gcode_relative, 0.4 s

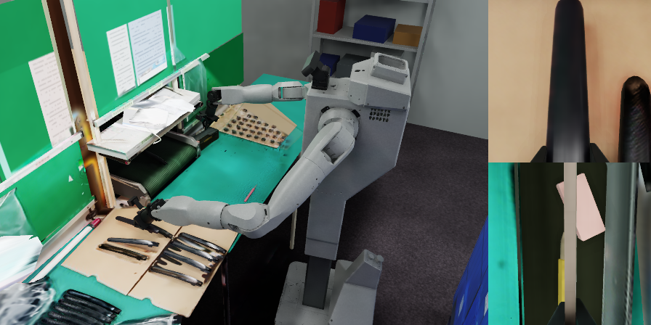R 759 -382 101, 26 14 -95, 92 -33 21, 5. L 791 405 48, 70 -15 -70, -22 -98 0, 23. Base. Camera -54 1630 1338, 23 -79 -56, -96 -28 0

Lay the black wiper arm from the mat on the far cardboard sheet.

T1 G91 G1 X0.0 Y0.0 Z0.0 A0.0 B0.0 C0.0 S0.0
T2 G91 G1 X15.1 Y3.1 Z-4.3 A-0.1 B-0.1 C0.1 S0.0
